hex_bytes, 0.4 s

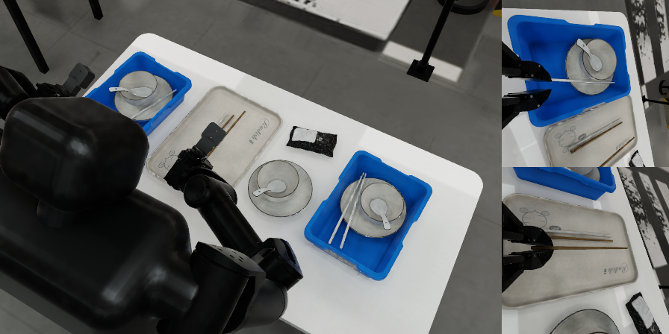R -130 1215 747, 7 81 59, 80 31 -52, 6. L -401 1172 859, 44 82 37, 66 -2 -75, 13. Camera 1285, 0 86 52, 100 0 0

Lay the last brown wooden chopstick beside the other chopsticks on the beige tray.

7BA7A088E8077F8820FFF7B37B78487F580E815DA6
